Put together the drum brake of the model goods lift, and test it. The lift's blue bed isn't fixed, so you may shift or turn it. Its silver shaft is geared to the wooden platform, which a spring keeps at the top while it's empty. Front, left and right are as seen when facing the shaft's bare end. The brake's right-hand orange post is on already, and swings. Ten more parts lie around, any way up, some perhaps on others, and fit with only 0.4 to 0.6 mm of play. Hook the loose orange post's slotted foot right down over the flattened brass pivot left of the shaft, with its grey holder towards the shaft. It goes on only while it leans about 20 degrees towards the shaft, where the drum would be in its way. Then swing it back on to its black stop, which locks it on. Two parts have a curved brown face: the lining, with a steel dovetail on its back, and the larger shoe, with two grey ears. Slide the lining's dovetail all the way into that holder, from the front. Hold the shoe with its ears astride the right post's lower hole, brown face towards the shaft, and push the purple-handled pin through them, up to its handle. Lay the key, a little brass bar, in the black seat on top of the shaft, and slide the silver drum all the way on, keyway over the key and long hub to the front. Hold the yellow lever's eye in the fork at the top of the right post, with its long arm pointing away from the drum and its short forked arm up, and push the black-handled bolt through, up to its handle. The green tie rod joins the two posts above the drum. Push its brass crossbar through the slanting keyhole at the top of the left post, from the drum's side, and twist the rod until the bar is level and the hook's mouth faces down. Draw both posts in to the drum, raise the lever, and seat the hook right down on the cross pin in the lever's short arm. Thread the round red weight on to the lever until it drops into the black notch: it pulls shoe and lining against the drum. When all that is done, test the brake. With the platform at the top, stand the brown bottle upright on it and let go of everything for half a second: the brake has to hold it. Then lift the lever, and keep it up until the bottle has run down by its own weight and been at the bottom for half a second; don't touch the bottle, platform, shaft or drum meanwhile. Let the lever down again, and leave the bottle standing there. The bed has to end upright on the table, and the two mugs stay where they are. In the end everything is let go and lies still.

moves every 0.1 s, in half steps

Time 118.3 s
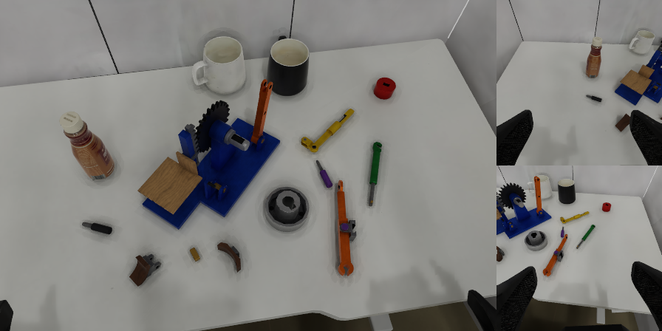C560 R577611276476551583595495531100 L424611268491551586599495513100

R485474519486498503483
R472448537472498506482
R461442558462498508480
R456452568457500510488
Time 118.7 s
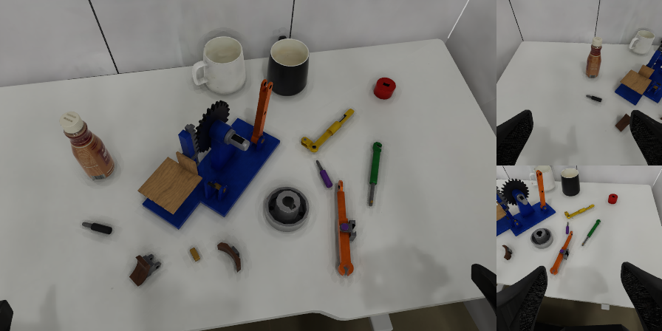C560 R574606281475561575595500532078 L424611268491551586599495513100

R456478574456500508486
R458494576456502506491
R473500553470502504495
R473508553472504504492
